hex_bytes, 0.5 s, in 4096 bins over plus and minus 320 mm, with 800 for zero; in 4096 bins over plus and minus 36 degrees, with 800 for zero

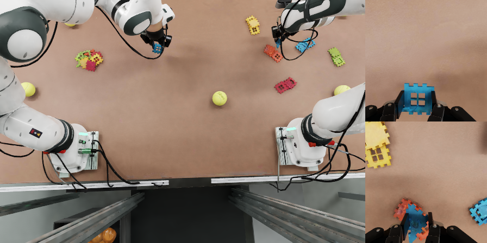R 472 982 637, 2 100 -3, 99 -1 11, 33. L -116 964 583, 1 100 0, 98 -1 -21, 44. Camera 1052, 0 97 22, 100 0 0

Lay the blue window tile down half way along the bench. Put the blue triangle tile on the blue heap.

7EFB188388047FE7EEFEB86EA068958058157F9F55
